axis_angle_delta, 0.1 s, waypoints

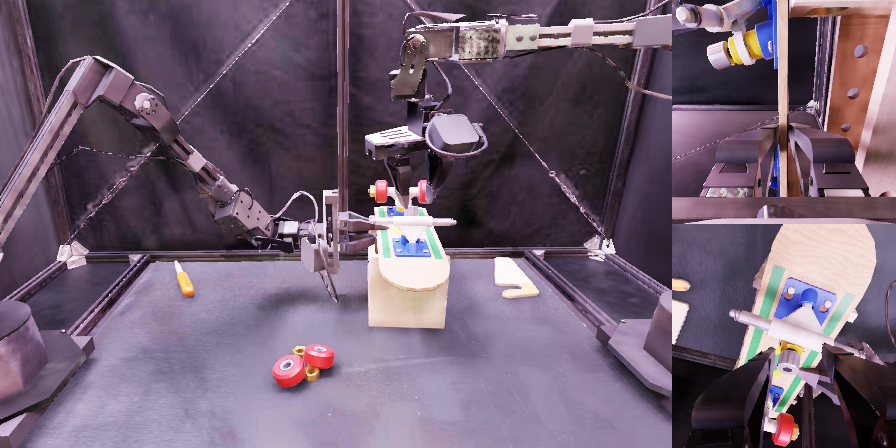R 157 -105 222, 11 -9 -99, -27 95 -12, 33. L 259 -70 132, -8 -100 1, 0 -1 -100, 7. Camera -467 43 409, 94 -4 -34, -4 -100 0

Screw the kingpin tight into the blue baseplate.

right position: 4.4 0.0 0.4; rotation: 0.22 0.60 0.77 32.5; gripper: 3.4
left position: -0.3 0.1 -0.3; rotation: 0.58 -0.36 -0.73 1.5; gripper: 0.0
